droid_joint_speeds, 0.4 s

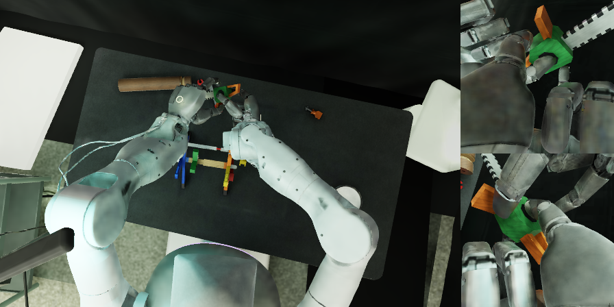R joints 113 -12 -33 78 35 -43 -18, 593 70 232, 34 84 -42, -34 53 78, 24, tips -48 -80 198, -46 -112 198, -27 -79 96, -7 -82 91, 12 -87 82. L joints 133 -12 -75 94 0 -46 12, 584 83 239, 34 -52 -78, 93 32 20, 54, tips -57 63 197, -55 128 197, -26 78 96, -7 82 92, 11 86 82. Camera 381 10 1287, 4 1 -100, 16 -99 0

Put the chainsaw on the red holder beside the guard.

[0.00, 0.00, 0.00, 0.00, 0.00, 0.00, 0.00, 1.00, 0.000, 0.000, 0.000, 0.000, 0.000, 0.000, 0.000, 0.000, 0.000, 0.000, 0.000, 0.000, 0.000, 0.000, 0.000, 0.17, -0.08, -0.06, 0.14, -0.02, 0.04, 0.02, 0.40, 0.000, 0.000, 0.000, 0.000, 0.000, 0.000, 0.000, 0.000, 0.000, 0.000, 0.000, 0.000, 0.000, 0.000, 0.000]
